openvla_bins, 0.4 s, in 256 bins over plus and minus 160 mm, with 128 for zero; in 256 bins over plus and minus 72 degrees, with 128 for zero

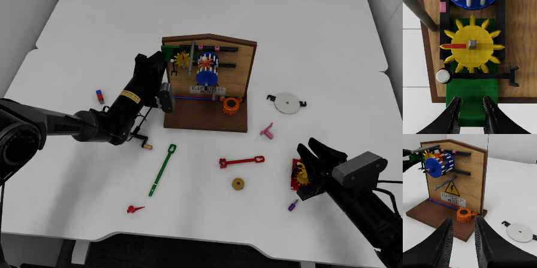R 203 26 543, -43 -68 59, 90 -38 22, 18. L -99 -182 706, 42 -79 46, 0 50 87, 18. Camera 702, 0 -50 -87

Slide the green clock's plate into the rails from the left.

128 128 128 128 128 128 49 135 128 128 128 128 128 0
